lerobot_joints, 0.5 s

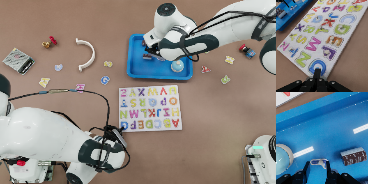R joints 32 40 13 -100 -15 138 -105, 470 -65 35, 0 -1 -100, 35 94 -1, 36. L joints -105 18 10 -154 107 139 -139, 90 133 22, 62 -36 -70, -74 -57 -36, 0. Camera -110 23 1043, 35 3 -93, 1 -100 -3
{"right_j1.pos": 32.4, "right_j2.pos": 39.6, "right_j3.pos": 12.7, "right_j4.pos": -100.4, "right_j5.pos": -14.9, "right_j6.pos": 138.5, "right_j7.pos": -105.2, "right_grip.pos": 40, "left_j1.pos": -105.0, "left_j2.pos": 17.5, "left_j3.pos": 9.7, "left_j4.pos": -154.1, "left_j5.pos": 106.9, "left_j6.pos": 138.7, "left_j7.pos": -138.9, "left_grip.pos": 0}

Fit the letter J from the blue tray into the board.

{"right_j1.pos": 32.7, "right_j2.pos": 41.2, "right_j3.pos": 12.4, "right_j4.pos": -99.4, "right_j5.pos": -15.0, "right_j6.pos": 139.5, "right_j7.pos": -105.0, "right_grip.pos": 40, "left_j1.pos": -104.9, "left_j2.pos": 19.9, "left_j3.pos": 9.4, "left_j4.pos": -153.3, "left_j5.pos": 107.1, "left_j6.pos": 139.2, "left_j7.pos": -139.8, "left_grip.pos": 0}
